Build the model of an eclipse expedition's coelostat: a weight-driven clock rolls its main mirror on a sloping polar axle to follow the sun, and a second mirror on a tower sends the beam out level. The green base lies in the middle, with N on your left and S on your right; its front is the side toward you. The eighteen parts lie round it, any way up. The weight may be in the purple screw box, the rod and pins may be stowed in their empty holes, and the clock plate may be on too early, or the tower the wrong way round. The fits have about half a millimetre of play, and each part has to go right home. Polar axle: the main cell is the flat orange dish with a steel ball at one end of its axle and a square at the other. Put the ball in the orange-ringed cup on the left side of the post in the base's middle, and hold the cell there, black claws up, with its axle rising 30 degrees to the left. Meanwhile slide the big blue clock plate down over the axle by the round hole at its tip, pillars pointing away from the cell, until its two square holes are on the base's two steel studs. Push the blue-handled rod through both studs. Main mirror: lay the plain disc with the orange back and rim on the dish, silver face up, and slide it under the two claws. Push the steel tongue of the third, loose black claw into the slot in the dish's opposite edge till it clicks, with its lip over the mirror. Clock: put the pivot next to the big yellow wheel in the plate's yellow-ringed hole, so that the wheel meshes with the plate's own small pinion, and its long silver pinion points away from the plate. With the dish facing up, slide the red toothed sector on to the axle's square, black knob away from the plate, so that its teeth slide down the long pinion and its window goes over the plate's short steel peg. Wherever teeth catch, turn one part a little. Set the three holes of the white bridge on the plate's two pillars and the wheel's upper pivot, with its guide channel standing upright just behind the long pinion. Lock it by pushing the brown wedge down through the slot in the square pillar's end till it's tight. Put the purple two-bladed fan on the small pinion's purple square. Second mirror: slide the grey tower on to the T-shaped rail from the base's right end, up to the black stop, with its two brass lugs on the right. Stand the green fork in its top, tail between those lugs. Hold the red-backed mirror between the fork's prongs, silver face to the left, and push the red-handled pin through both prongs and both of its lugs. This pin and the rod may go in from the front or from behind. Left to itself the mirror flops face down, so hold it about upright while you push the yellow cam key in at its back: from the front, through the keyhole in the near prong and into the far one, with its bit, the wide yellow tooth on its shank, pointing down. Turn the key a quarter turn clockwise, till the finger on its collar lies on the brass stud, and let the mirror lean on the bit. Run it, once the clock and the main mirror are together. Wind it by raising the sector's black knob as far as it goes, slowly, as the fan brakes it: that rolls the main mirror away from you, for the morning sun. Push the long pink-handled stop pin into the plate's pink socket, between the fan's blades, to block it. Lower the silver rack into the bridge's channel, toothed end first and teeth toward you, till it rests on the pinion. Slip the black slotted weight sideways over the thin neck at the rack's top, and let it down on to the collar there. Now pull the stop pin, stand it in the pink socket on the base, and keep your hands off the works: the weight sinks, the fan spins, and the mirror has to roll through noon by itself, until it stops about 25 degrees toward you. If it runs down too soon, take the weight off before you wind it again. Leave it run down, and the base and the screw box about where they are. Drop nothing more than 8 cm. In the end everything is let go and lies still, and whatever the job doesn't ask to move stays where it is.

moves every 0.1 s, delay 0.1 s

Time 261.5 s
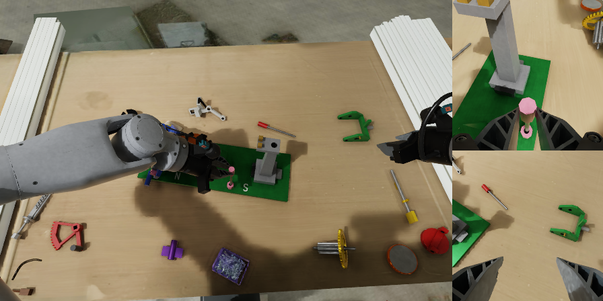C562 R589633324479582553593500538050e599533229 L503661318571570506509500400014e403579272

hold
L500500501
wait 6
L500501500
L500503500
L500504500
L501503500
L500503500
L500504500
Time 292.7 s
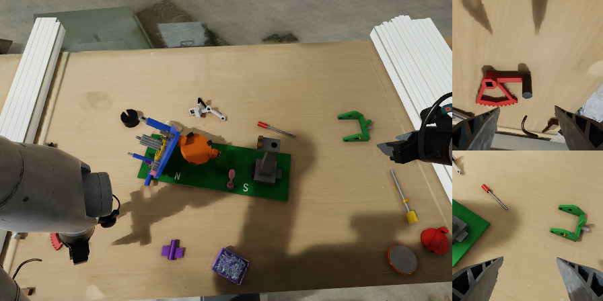C562 R589633324479582553593500538050e599533229 L409669278456589488532503405052e441535269

hold
L497505499500500500489
L495511499500500500489
L494514498500500500493
L494514498
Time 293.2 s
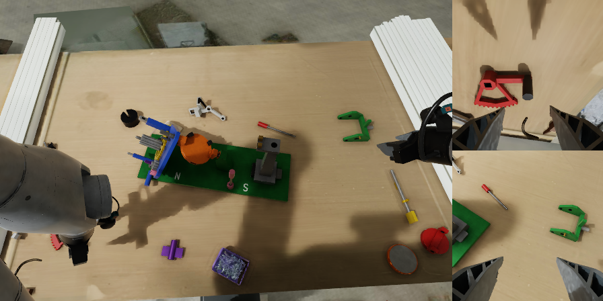C562 R589633324479582553593500538050e599533229 L408671278456589488532503405042e440537271

L494514497
L494514498
L494514498
L495512498
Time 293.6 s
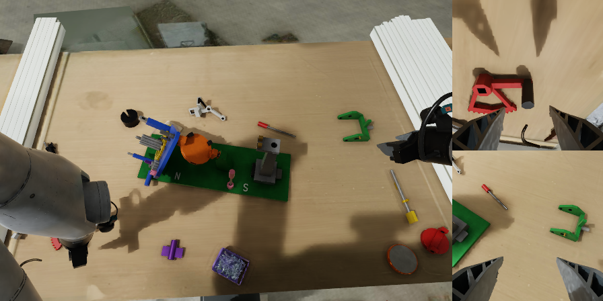C562 R589633324479582553593500538050e599533229 L405676277456589488532503405042e437541275

L495512498
L495513498
L496510499
L496510499
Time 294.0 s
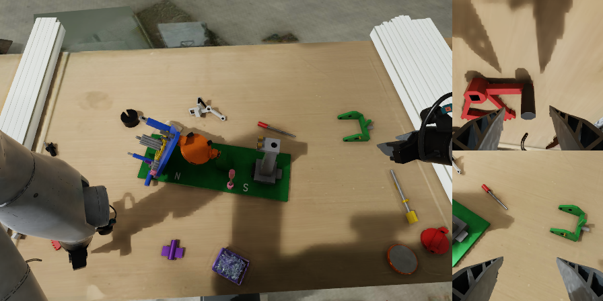C562 R589633324479582553593500538050e599533229 L403681276456589488532503405042e435546277

L495512499
L497508498500500499460
L499503499500500499460
L500501501500500500473
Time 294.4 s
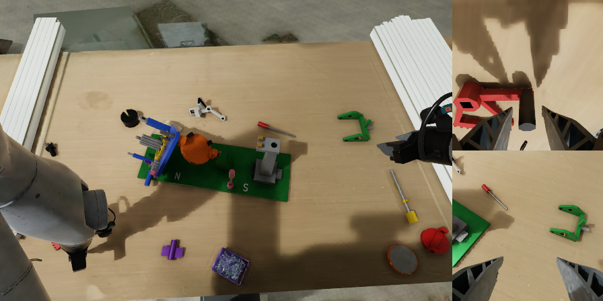C562 R589633324479582553593500538050e599533229 L402684275456589488532503405020e434549279

L500501501500500500487
L500501501500500500487
L501500501500500499487
L501489501
L501478500
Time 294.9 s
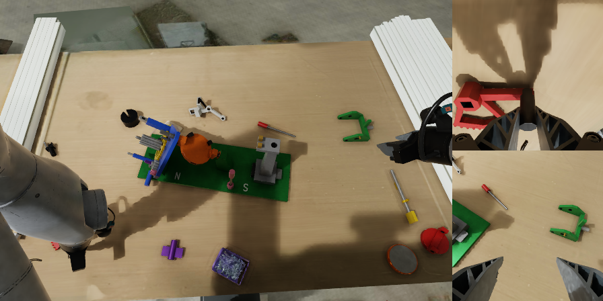C562 R589633324479582553593500538050e599533229 L402683275456589488532502405014e434548278

L500472502
L500471503
L507462512502500493490
L513452520503500485490
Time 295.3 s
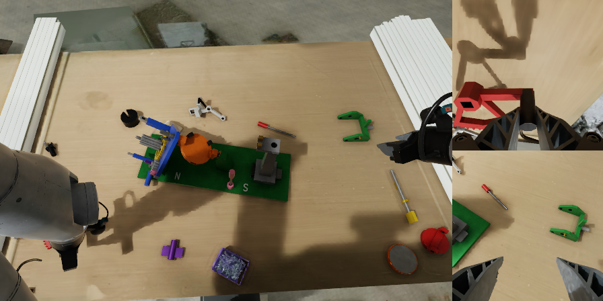C562 R589633324479582553593500538050e599533229 L403673275459590487532501405014e437538270

L512446528505499483490
L512446529505498483490
L512446529505499483490
L513446528505499483490
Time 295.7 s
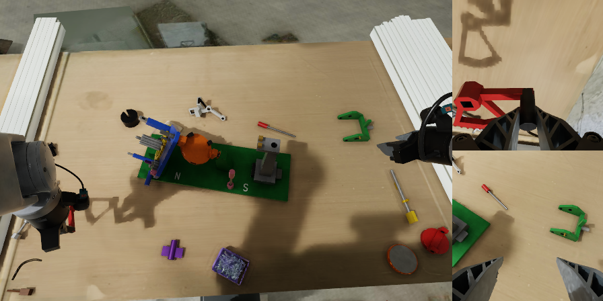C562 R589633324479582553593500538050e599533229 L409653283483598488533494406014e437526252

L513446527504499483490
L513447527504499482490
L506468518503499489490
L500489509503499497490
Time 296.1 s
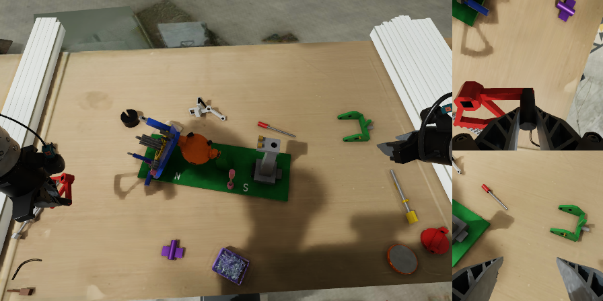C562 R589633324479582553593500538050e599533229 L415633292507599491532490406014e434523240

hold
hold
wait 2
L503501505500502499490e499502505
L511503519500507495490e494506517
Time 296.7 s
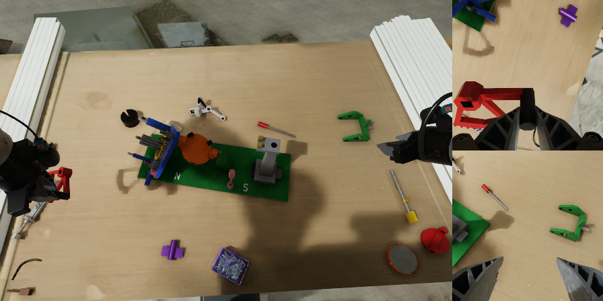C562 R589633324479582553593500538050e599533229 L415632294509599493533491406014e432523240

L522507537500513490490e489514532
L532512550501517486490e484522544
L539516555502519482490e481530549
L541518553503518480490e480536548
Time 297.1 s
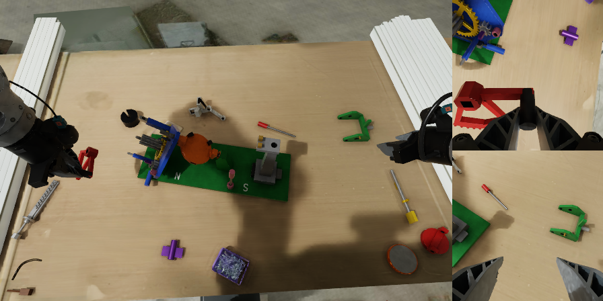C562 R589633324479582553593500538050e599533229 L425634309523597491512488401014e428529252

L537518548504516481490e481540544
L531516540504514482490e483539536
L522513530503510486490e487534527
L511510518502505491490e492522516
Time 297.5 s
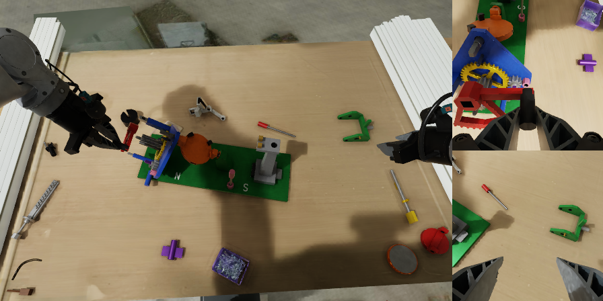C562 R589633324479582553593500538050e599533229 L439640326545589489488494401014e422543267

L505504508501502496490e497510506
L501501502
hold
hold
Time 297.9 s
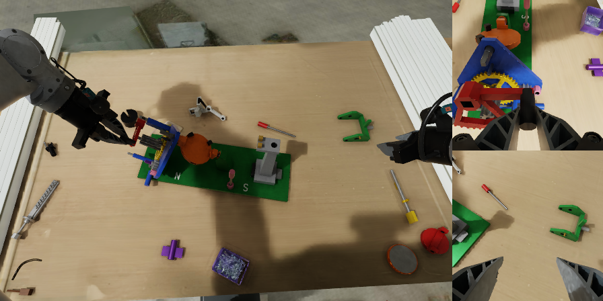C562 R589633324479582553593500538050e599533229 L441642330550586489485496401014e420548271

hold
L503502500e501499500
L509505499501501500490e503498501
L511506498e504497501
L507503498e503498500
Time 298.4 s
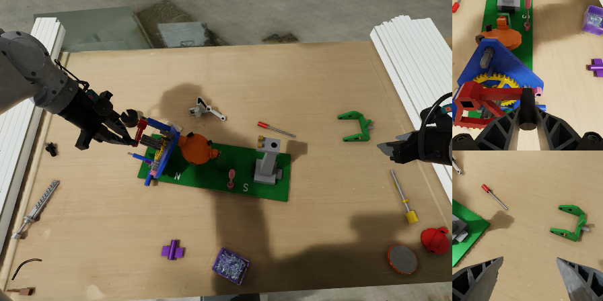C562 R589633324479582553593500538050e599533229 L443643330550586489485496401014e420547271

L502500500
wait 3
L501498501
L501498501
hold
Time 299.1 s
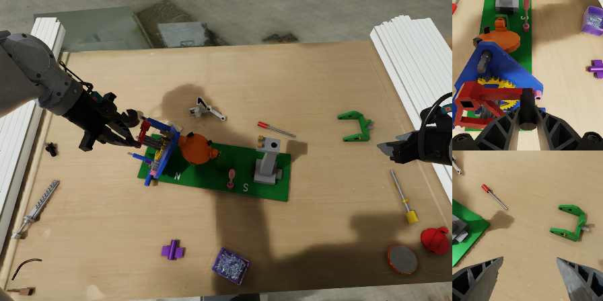C562 R589633324479582553593500538050e599533229 L444643329550586489484496401014e421547271

hold
hold
hold
hold
L500500499
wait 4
L500502500
L501503499
L501503499
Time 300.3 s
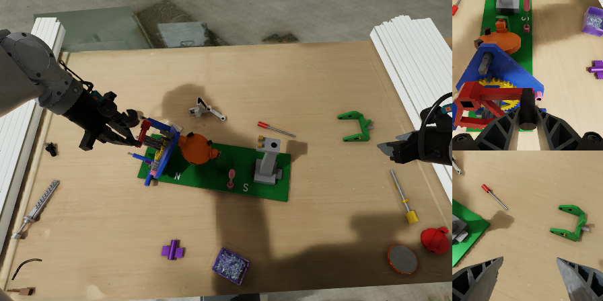C562 R589633324479582553593500538050e599533229 L445643330550586489484497401014e421547271

L502503498
L502503499
L503504499
L502503499
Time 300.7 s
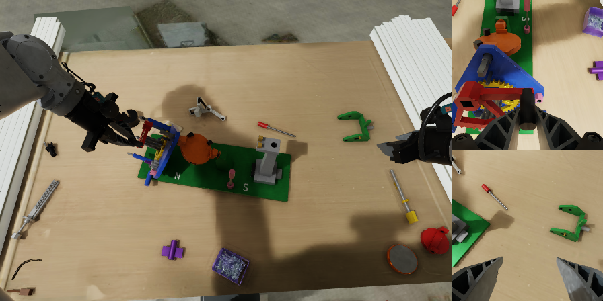C562 R589633324479582553593500538050e599533229 L446644329550586489484497401014e421547271

L502503498
L503503498
L503503498
L503502499
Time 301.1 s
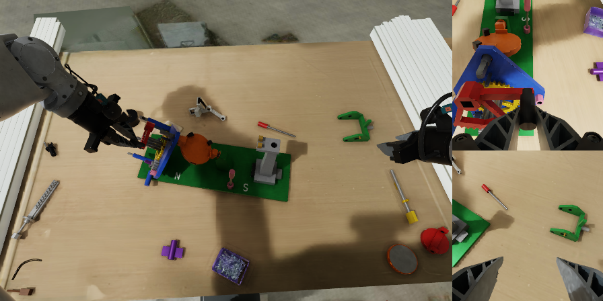C562 R589633324479582553593500538050e599533229 L446645329550586489484497401014e422547271

L502502499
L501501499
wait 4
L502502499
L503502499
L504502499
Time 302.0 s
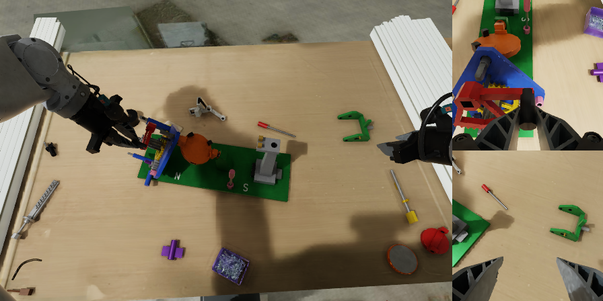C562 R589633324479582553593500538050e599533229 L447645329550586489484497401014e422547271

L503502499499500501490
L503502499
L504502499
L504502499
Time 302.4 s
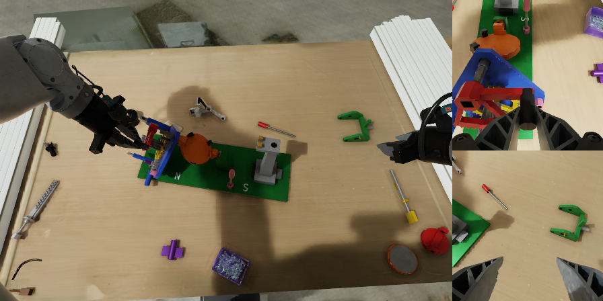C562 R589633324479582553593500538050e599533229 L449646329549587489484496401014e423547272

L504502499
L502501499
hold
hold
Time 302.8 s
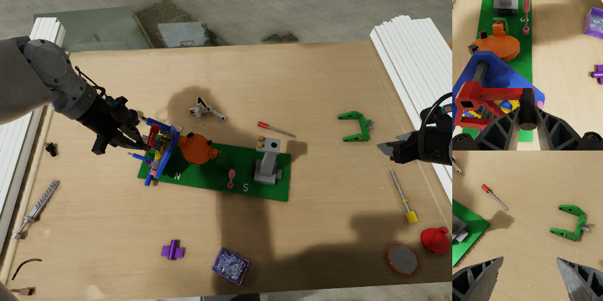C562 R589633324479582553593500538050e599533229 L450646328549587488484496401014e423546272

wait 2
L502501500
L503502499
L503502499
L503502499
L503502499
L503502499
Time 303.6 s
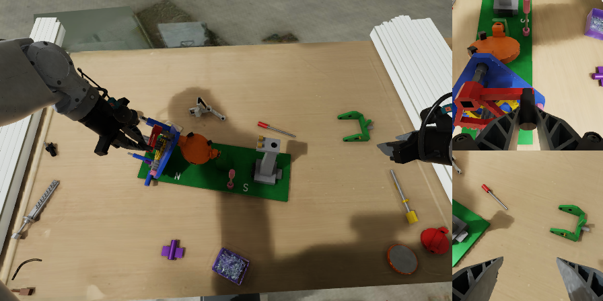C562 R589633324479582553593500538050e599533229 L451647328549586489484496401014e424546272

L503502499
L504502499
L504502499
L504502499
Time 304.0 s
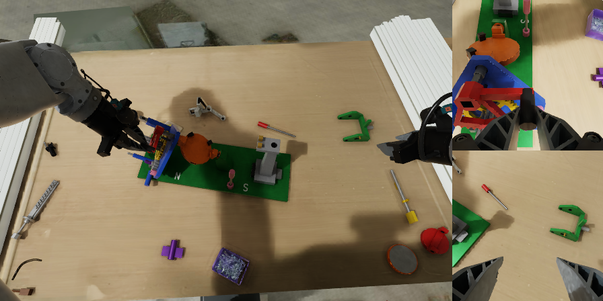C562 R589633324479582553593500538050e599533229 L452647328549586489484496401014e424546272

L504502499
L504502499
L503503500
L503503500
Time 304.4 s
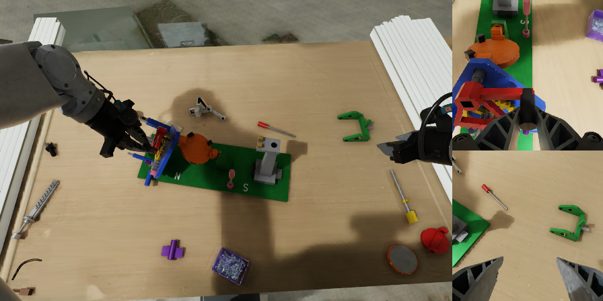C562 R589633324479582553593500538050e599533229 L453648328549586489484496401014e425546273

L504502499
L504502499
L503502499
L503502500
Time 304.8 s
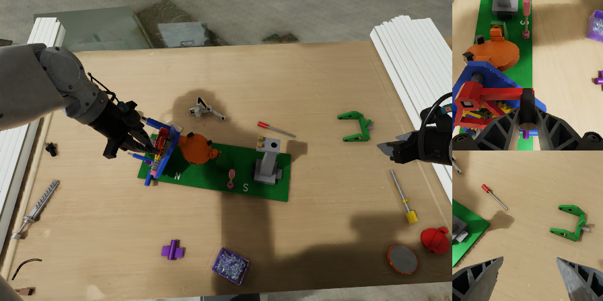C562 R589633324479582553593500538050e599533229 L454649327549586488484496401014e425546273

L503502500
L504502499
L504502499
L503502499
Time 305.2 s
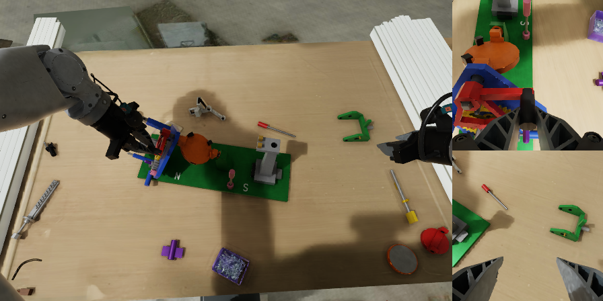C562 R589633324479582553593500538050e599533229 L455650327549586489484496401014e426546273

L503502499
L500500500
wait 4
L501500500500500500525
L501500500500500500525
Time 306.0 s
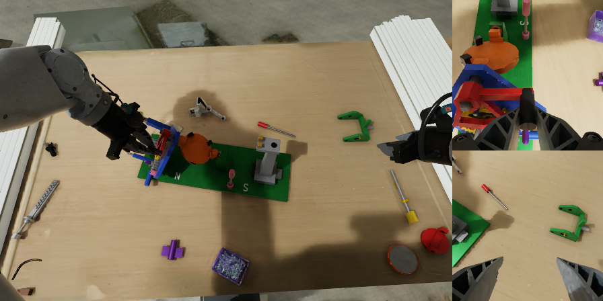C562 R589633324479582553593500538050e599533229 L456650327549587488484496401015e426546273

L500500500500500500520
hold
hold
hold
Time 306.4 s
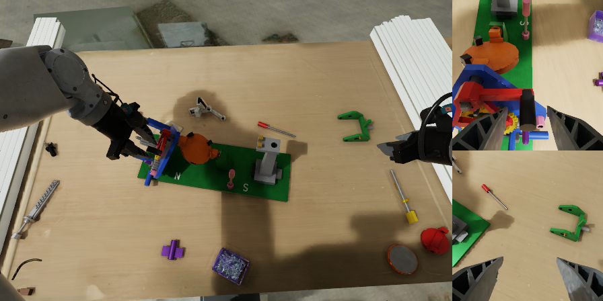C562 R589633324479582553593500538050e599533229 L456650327549587488484496401037e426546273

hold
L497495501
L494489502
L492486504
L491485504
L490483503501499500510
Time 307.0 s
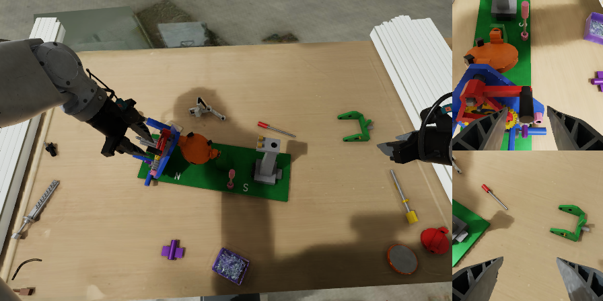C562 R589633324479582553593500538050e599533229 L454646327549586487483495402037e425545272

L489481504501499500510
L488480504501499500508
L488480505
L492488504
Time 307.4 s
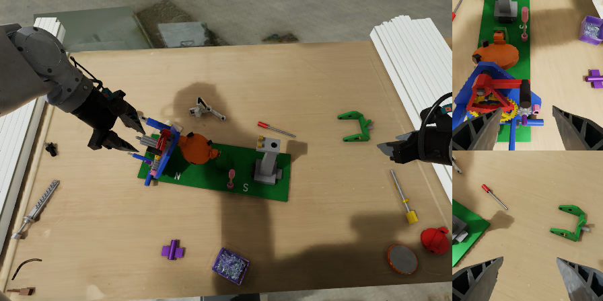C562 R589633324479582553593500538050e599533229 L450639328549586488484495401048e424544270

L497496503
L499499500
hold
L504490511502494497500
L510480521504488494500
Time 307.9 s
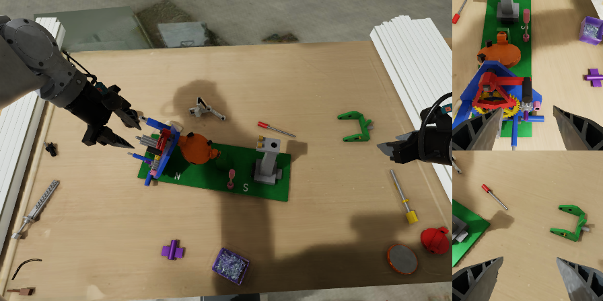C562 R589633324479582553593500538050e599533229 L449636329550586489486496401049e423543269

L512474527505486492500
L513473527505486492500
L507484516503492496500
L502494505
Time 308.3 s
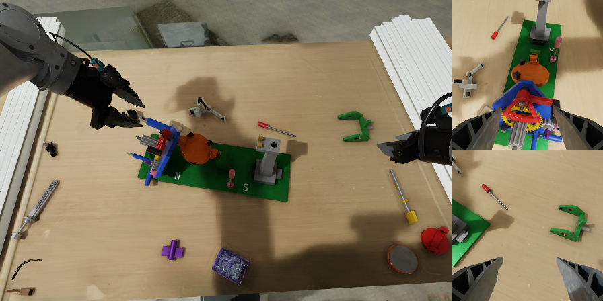C562 R589633324479582553593500538050e599533229 L454628339559581504504502400049e422542267

hold
hold
L502499504501498499500e500500500
L508499514502494497500e500502502
L517500527503488495500e501506507
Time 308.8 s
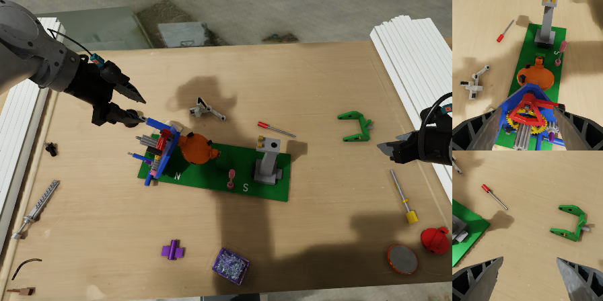C562 R589633324479582553593500538050e599533229 L455627341560580507507503400049e422543267

L523501539503483492500e502509511
L525502548502479490500e504513515
L524505553501475490500e505516518
L521510554499472490500e505518518
